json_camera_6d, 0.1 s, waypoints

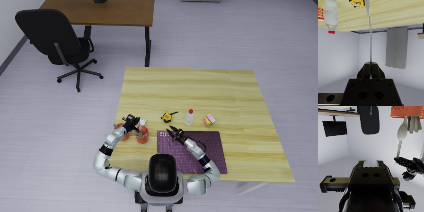R 63 138 1108, -72 -58 38, -69 59 -42, 23. L -121 75 1071, 54 -44 72, -83 -45 34, 1. Camera 1184, 1 -57 -82
{"right": {"position": [0.063, 0.138, 1.108], "rotation": [-0.021, 0.563, 0.826, -0.691, 0.589, -0.418], "gripper": 0.023}, "left": {"position": [-0.121, 0.075, 1.071], "rotation": [-0.167, 0.778, 0.606, -0.827, -0.445, 0.344], "gripper": 0.001}}

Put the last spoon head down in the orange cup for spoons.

{"right": {"position": [0.062, 0.139, 1.109], "rotation": [-0.019, 0.563, 0.826, -0.691, 0.590, -0.418], "gripper": 0.024}, "left": {"position": [-0.123, 0.106, 1.125], "rotation": [-0.197, 0.750, 0.631, -0.801, -0.494, 0.337], "gripper": 0.000}}
